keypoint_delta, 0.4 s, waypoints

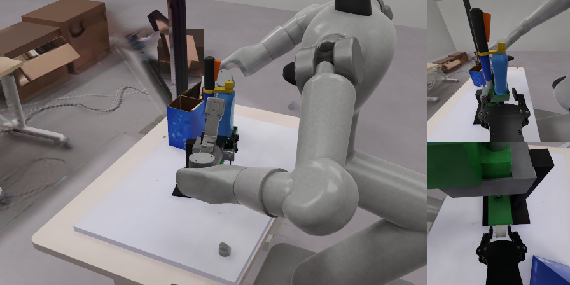R 8 885 1298, -12 75 -65, -98 1 20, 43. L 20 684 1111, 18 17 97, 98 0 -18, 59. Camera 935, 0 54 84, 100 0 0

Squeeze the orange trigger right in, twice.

R507466519491496496500495495 L500500500505500499496500501
